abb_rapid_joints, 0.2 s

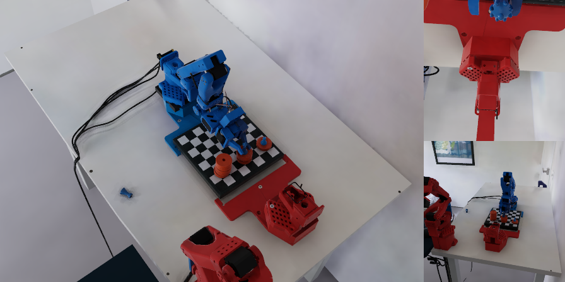R joints 1 42 65 -94 -85, 222 -8 78, 98 -1 -21, 1 100 -1, 15. Camera 630 -405 931, -45 35 -82, 60 80 1
MoveAbsJ [1.2,42.1,64.9,-94.1,-84.9], vmax, fine, tool0;
g_MoveTo 14.7;

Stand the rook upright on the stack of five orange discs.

g_MoveTo 16.2;
